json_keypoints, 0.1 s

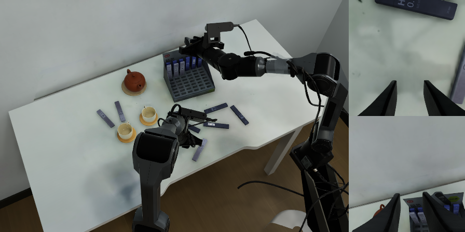R 470 -72 298, 94 4 -33, -5 -96 -27, 28. L 254 82 41, 16 -13 -98, -68 -73 -2, 31. Camera -250 365 1123, 48 -25 -84, -46 -89 0
{"right": {"points": [356.5, -77.2, 337.2, 470.8, -48.7, 304.0, 468.5, -94.9, 291.2]}, "left": {"points": [234.6, 97.2, 158.2, 236.7, 63.5, 40.3, 271.1, 100.8, 41.2]}}

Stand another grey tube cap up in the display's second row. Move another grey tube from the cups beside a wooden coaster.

{"right": {"points": [345.3, -81.7, 311.8, 455.8, -45.3, 272.4, 452.9, -94.2, 254.0]}, "left": {"points": [269.3, 117.4, 171.8, 278.1, 82.8, 54.4, 308.3, 124.0, 55.6]}}
